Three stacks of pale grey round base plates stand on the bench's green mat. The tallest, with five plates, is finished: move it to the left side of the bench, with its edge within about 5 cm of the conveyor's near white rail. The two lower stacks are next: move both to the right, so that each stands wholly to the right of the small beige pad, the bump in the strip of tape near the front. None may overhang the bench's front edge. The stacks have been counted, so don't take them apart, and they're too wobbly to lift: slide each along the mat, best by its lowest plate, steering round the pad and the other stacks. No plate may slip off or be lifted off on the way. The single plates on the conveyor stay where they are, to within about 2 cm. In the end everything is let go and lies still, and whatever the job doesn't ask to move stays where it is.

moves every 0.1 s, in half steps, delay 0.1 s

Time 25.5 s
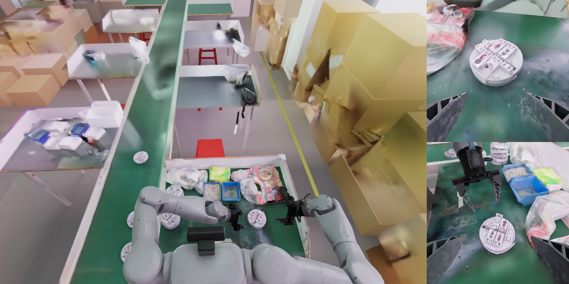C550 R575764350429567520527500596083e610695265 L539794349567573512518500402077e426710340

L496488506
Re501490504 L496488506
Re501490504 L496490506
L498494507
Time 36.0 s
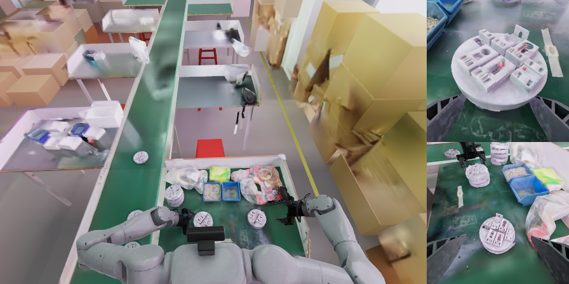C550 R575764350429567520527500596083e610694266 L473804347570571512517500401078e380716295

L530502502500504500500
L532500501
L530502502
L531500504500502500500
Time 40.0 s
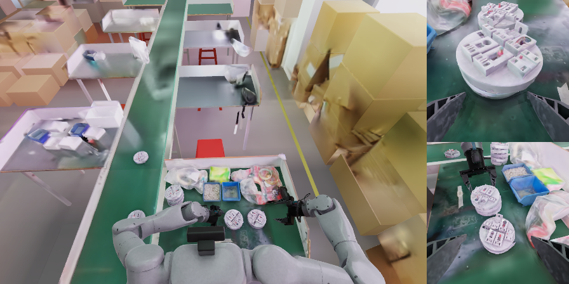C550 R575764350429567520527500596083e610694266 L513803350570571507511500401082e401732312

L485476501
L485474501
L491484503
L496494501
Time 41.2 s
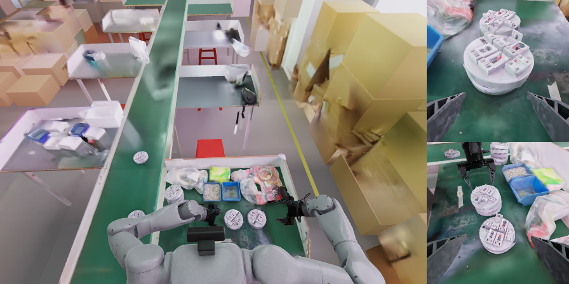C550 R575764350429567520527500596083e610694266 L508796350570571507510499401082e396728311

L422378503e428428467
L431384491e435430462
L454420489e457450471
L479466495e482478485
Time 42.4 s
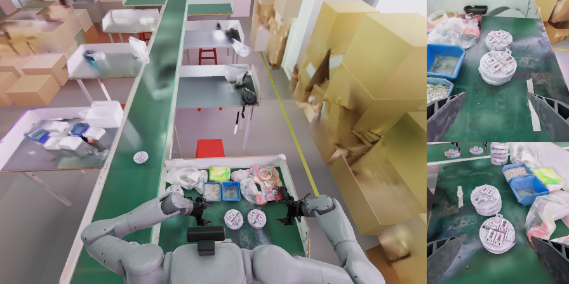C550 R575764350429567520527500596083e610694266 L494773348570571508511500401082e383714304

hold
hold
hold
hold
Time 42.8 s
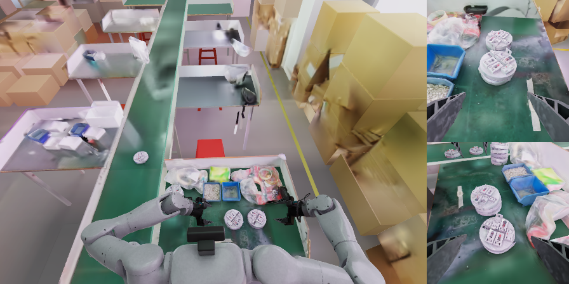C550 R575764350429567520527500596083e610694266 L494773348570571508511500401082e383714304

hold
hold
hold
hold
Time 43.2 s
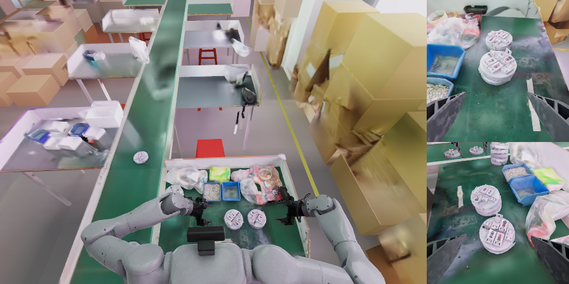C550 R575764350429567520527500596083e610694266 L494773348570571508511500401082e383714304

done
